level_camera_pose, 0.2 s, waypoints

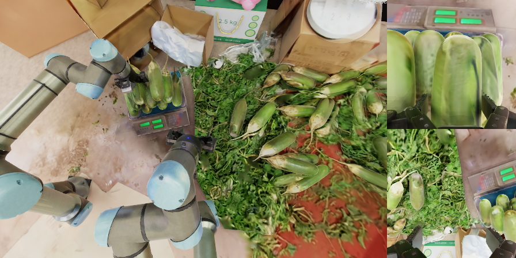R -45 600 98, 9 88 48, -98 0 18, 87. L -346 809 371, -1 100 4, -97 -1 -24, 77. Camera 1029, -8 98 18, 100 8 0
R489650275509588548402500518087 L413702343499600504403499476077

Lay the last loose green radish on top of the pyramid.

L413697343498600504403499476076
